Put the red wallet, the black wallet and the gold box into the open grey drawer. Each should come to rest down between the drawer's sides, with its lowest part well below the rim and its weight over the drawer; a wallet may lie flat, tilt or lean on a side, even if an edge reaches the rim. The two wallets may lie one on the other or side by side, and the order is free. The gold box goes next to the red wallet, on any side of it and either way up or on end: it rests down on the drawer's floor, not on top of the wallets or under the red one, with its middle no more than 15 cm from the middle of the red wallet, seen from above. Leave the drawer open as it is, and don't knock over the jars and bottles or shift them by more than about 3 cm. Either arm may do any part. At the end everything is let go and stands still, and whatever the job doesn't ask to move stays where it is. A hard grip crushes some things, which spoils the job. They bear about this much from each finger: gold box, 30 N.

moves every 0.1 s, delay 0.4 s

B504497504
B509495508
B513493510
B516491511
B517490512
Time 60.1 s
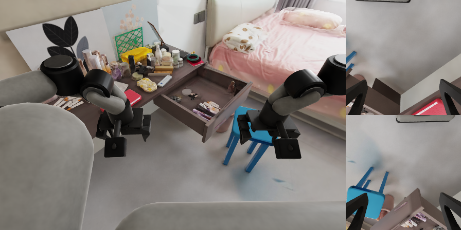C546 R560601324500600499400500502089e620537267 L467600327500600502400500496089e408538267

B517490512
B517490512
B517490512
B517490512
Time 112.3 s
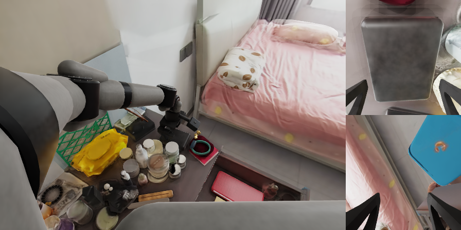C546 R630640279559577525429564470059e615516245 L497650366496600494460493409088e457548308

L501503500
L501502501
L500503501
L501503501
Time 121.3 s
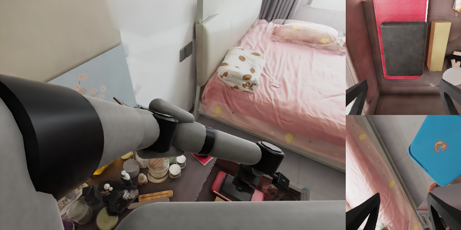C546 R630640279559577525429564470059e615516245 L563652318500600501446501416088e489563306

L496490496
L496496498e497501500
L496499499e497503500
L497498499
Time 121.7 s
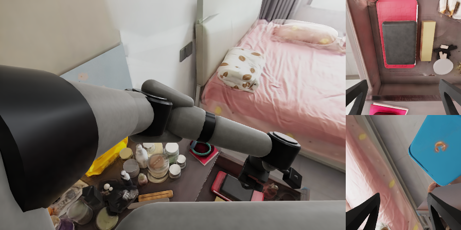C546 R630640279559577525429564470059e615516245 L562640316500600502446502416088e486557308

L498499496
L498499497
L498499499
L498499499
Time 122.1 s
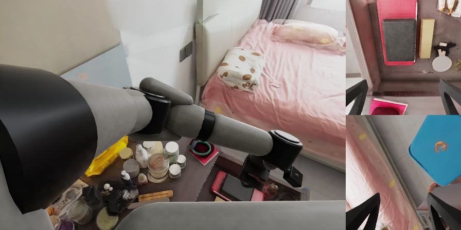C546 R630640279559577525429564470059e615516245 L561639316499600502446501416088e486556308

hold
hold
hold
hold
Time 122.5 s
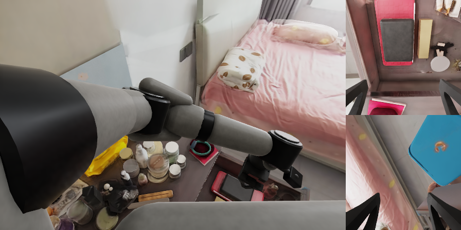C546 R630640279559577525429564470059e615516245 L561639316499600501446500416088e486556308

hold
hold
hold
hold
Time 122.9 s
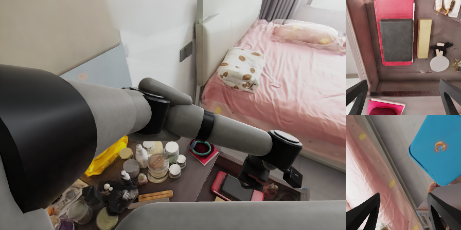C546 R630640279559577525429564470059e615516245 L561639316499600501446500416088e486556308

hold
hold
hold
hold
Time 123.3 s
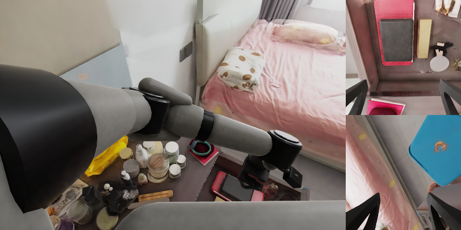C546 R630640279559577525429564470059e615516245 L561639316499600501446500416088e485556308

hold
hold
hold
hold
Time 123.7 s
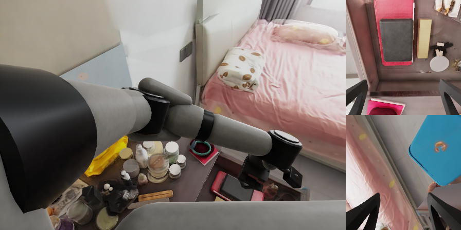C546 R630640279559577525429564470059e615516245 L561639316499600501446500416088e485556308

done
